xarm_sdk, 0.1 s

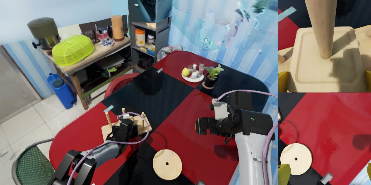R 273 -275 299, 46 2 -89, -1 -100 -2, 94. L 400 120 88, 79 6 -61, 6 -100 -1, 86. Camera -49 4 852, 69 4 -72, 2 -100 -3
right.set_servo_cartesian([272.9, -274.9, 299.1, -178.5, -27.2, -1.2])
right.set_gripper_position(850)
left.set_servo_cartesian([400.2, 119.5, 88.0, -179.0, -52.5, 2.8])
left.set_gripper_position(777)

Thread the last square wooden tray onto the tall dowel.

right.set_servo_cartesian([273.0, -274.8, 299.2, -178.4, -27.2, -1.2])
left.set_servo_cartesian([398.9, 118.8, 78.1, -179.7, -53.8, 3.5])
left.set_gripper_position(406)
